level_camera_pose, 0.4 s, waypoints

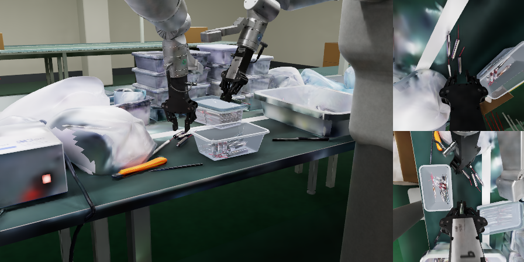R 80 194 976, -37 91 -20, -49 -1 87, 10. L -39 260 930, 6 99 14, 93 0 -36, 26. Camera 315, 0 28 96, 100 0 0
R520549494463591480451499587010 L490565482506599514593500464026

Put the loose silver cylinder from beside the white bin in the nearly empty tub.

R518561469463590478450500586000 L490565483505599514593500464026
